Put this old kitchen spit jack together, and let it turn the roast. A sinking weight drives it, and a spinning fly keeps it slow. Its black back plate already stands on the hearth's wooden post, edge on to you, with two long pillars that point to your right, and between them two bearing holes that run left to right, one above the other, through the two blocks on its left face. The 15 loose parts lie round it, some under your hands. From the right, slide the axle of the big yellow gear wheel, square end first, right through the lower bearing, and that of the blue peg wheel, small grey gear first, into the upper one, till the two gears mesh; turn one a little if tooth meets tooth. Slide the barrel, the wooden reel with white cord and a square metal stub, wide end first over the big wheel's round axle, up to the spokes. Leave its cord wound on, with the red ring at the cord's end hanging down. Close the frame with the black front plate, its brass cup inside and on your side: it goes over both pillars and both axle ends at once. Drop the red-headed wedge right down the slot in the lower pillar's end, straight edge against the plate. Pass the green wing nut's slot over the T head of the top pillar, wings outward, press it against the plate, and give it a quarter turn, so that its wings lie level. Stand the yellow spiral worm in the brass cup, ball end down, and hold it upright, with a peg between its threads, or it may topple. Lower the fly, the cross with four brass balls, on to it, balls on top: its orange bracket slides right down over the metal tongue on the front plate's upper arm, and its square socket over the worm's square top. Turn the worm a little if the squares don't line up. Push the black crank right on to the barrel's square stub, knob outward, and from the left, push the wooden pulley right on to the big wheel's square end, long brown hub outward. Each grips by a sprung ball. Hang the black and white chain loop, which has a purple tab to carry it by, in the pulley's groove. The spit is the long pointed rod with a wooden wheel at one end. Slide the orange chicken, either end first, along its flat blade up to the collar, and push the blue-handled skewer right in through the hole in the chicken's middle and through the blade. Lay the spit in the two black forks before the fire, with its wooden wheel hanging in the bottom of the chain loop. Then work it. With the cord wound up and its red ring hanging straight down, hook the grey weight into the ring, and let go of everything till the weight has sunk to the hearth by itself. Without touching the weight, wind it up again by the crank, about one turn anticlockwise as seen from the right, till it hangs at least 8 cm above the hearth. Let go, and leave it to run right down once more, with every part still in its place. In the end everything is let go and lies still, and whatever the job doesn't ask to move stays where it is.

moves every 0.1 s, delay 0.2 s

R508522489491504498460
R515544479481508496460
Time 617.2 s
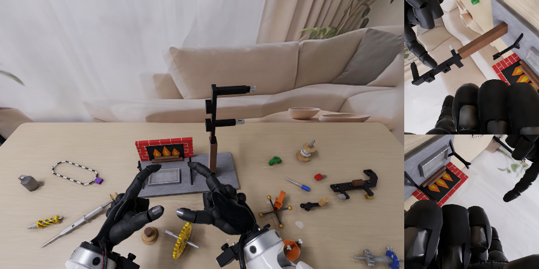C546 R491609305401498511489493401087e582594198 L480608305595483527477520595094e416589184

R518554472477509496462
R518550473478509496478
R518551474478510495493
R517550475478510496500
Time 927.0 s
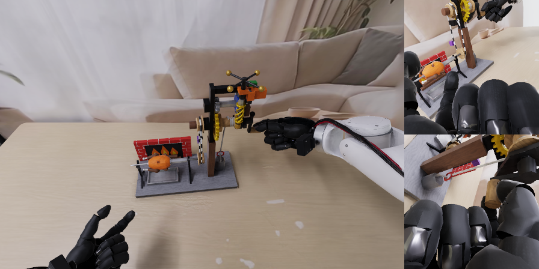C546 R537603359405477522508417445013e602562252 L456611298520467592559579516043e419583170

R499490515
R499486512
R499484510
R499482506
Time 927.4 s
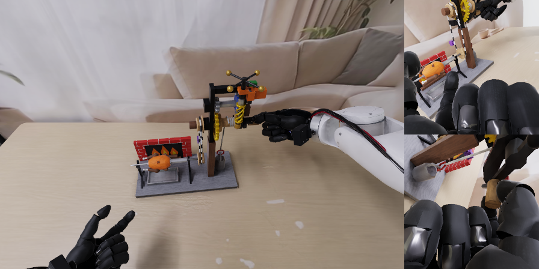C546 R536600364405477522507416446013e598561256 L456611298520467592559579516043e419583170

R499480504
R499478499
R499476496
R499480491
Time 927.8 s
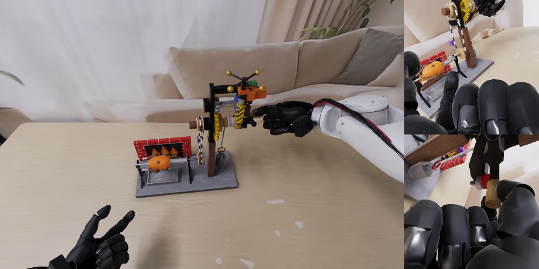C546 R536594366405478523506416446013e599559256 L456611298520467592559579516043e419583170

R499484488
R499489485
R499492483
R500497481
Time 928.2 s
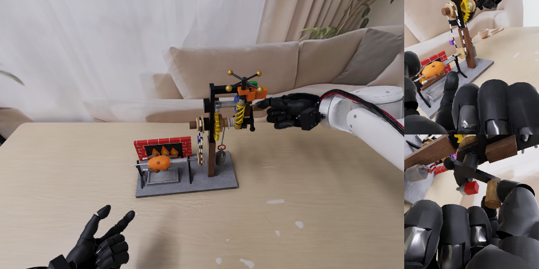C546 R537587361405477523507417445013e604557252 L456611298520467592559579516043e419583170

R500501480
R500506481
R500509482
R500514484
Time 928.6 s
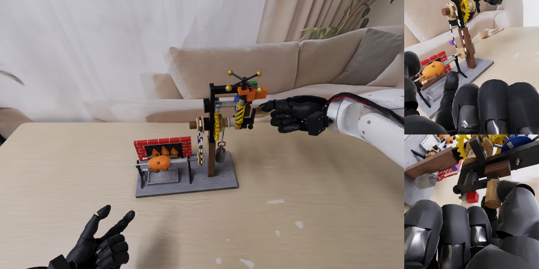C546 R538586355405477522507417444013e608557248 L456611298520467592559579516043e419583170

R500517485
R500520488
R500522491
R500524496e496511497
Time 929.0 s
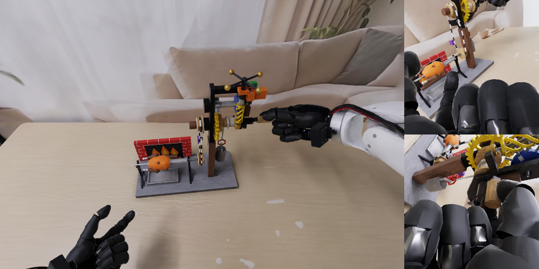C546 R538589350405476522508418444013e610558244 L456611298520467592559579516043e419583170

R500527499e493512500
R499521505
R499515508
R499513510
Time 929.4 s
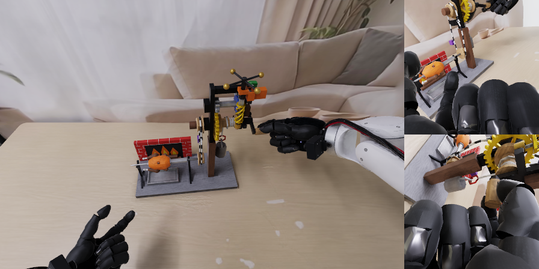C546 R538598350405477522508417445013e608561244 L456611298520467592559579516043e419583170

R500509510
R500507509
R500504505
R500502505
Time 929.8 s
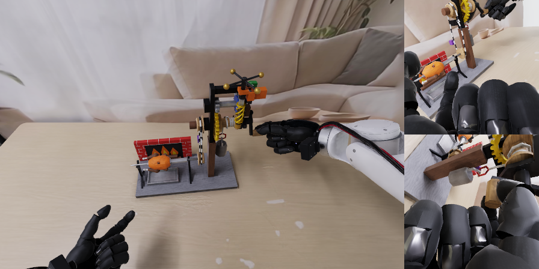C546 R537602353405477522508417445013e605563247 L456611298520467592559579516043e419583170

R500502507
R500502508
R500502508
R500502507
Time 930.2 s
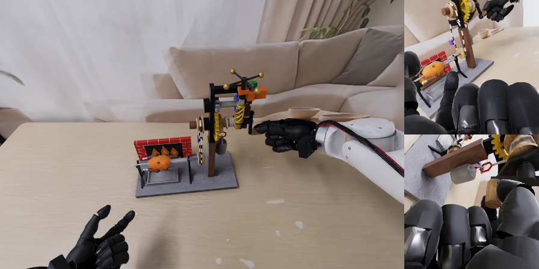C546 R537603356405477522508417445013e603564249 L456611298520467592559579516043e419583170

R500501504
hold
hold
hold
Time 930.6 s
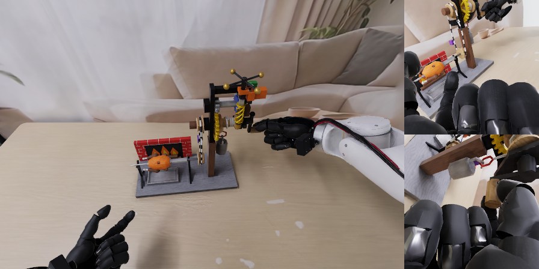C546 R537603357405477522508417445013e602564250 L456611298520467592559579516043e419583170

R500501500500500499526
R500501500500500499526
R500500500500500500513
hold
hold
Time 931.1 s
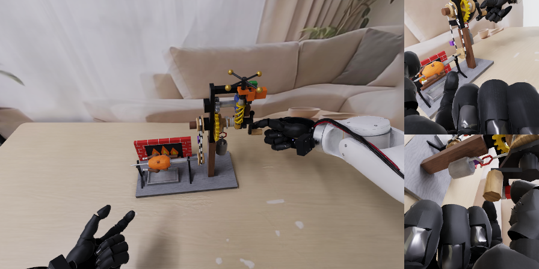C546 R537603357405478522507417445031e602564250 L456611298520467592559579516043e419583170

hold
hold
hold
hold
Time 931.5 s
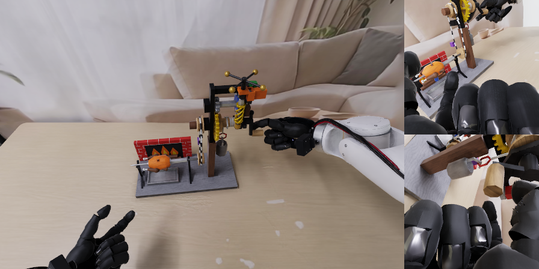C546 R537603357405478522507417445031e602564250 L456611298520467592559579516043e419583170

R511502498
R522505495
R527508495
R523508495
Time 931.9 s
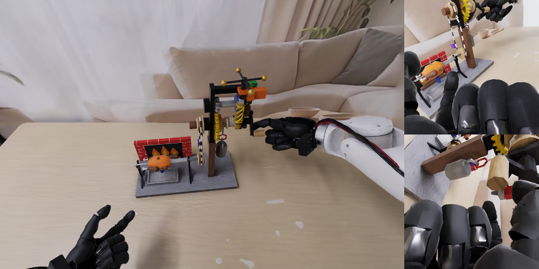C546 R541604356405477521508417445031e603563250 L456611298520467592559579516043e419583170

R518506496
R511504498
R509503498
R509503497
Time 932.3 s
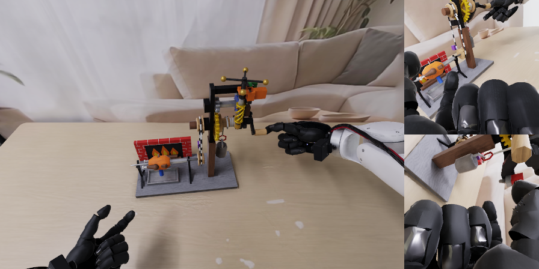C546 R548606355405477522507417445031e605562248 L456611298520467592559579516043e419583170

R510504498
R508503498
R508503498
R509503498
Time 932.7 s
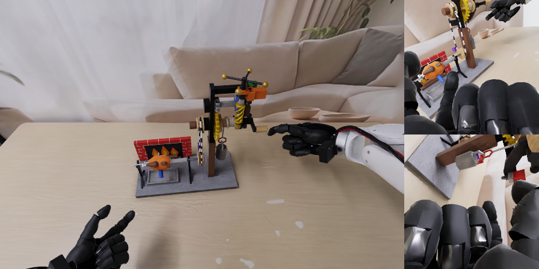C546 R550606354405477522507417445031e605562247 L456611298520467592559579516043e419583170

R509503498
R505502499
R502502500
hold
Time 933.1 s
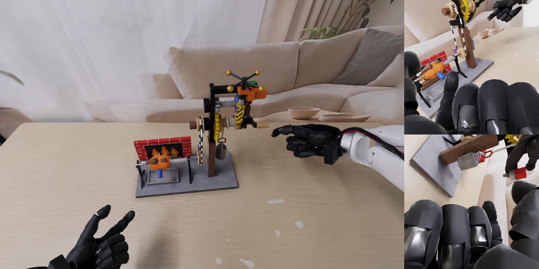C546 R553607354405477522507417445031e606562247 L456611298520467592559579516043e419583170

hold
hold
hold
hold
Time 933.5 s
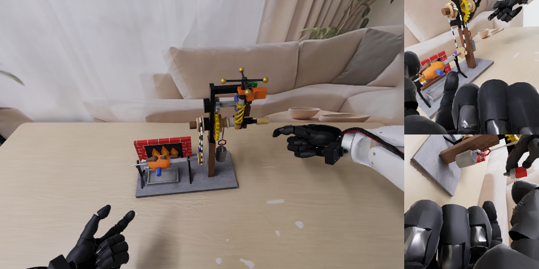C546 R553607354405477522507417445031e606562247 L456611298520467592559579516043e419583170

hold
hold
hold
hold
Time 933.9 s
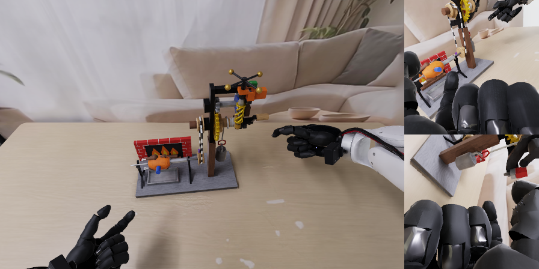C546 R553607354405477522507417445031e606562247 L456611298520467592559579516043e419583170

hold
hold
hold
hold
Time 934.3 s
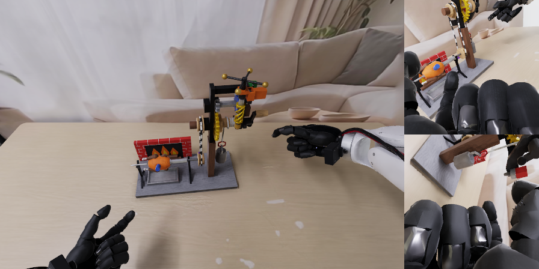C546 R553607354405477522507417445031e606562247 L456611298520467592559579516043e419583170

hold
hold
hold
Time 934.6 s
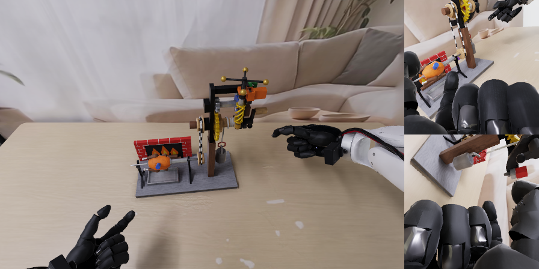C546 R553607354405477522507417445031e606562247 L456611298520467592559579516043e419583170

hold
hold
hold
hold
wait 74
done
